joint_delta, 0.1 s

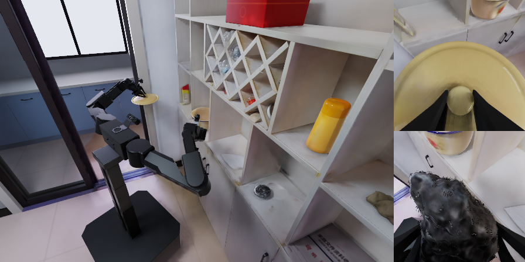R joints -87 78 64 -132 -96 -28 66, 475 -270 -259, 61 32 -72, 46 -89 0, 85. L joints 68 -77 -40 86 104 -35 -74, 540 403 -218, 53 -55 -64, -72 -70 0, 32. Torso joints 120. Base. Camera -231 -947 440, 59 57 -56, 69 -72 0

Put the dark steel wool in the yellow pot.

R493465500500511462513460 L500500500500500500500480 B500500498
